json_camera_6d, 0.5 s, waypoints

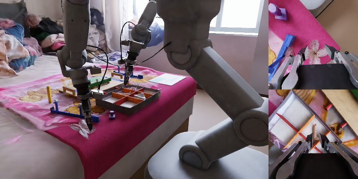R -53 -37 1254, -25 93 28, -17 -32 93, 24. L -186 151 895, 12 96 27, 24 24 -94, 56. Camera 466, 0 -94 -33
{"right": {"position": [-0.053, -0.037, 1.254], "rotation": [-0.952, -0.189, -0.241, -0.171, -0.323, 0.931], "gripper": 0.024}, "left": {"position": [-0.186, 0.151, 0.895], "rotation": [0.964, -0.176, 0.197, 0.236, 0.237, -0.942], "gripper": 0.056}}

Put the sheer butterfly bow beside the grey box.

{"right": {"position": [-0.052, -0.036, 1.253], "rotation": [-0.952, -0.188, -0.242, -0.173, -0.323, 0.931], "gripper": 0.026}, "left": {"position": [-0.184, 0.163, 0.900], "rotation": [0.964, -0.179, 0.198, 0.237, 0.236, -0.942], "gripper": 0.050}}
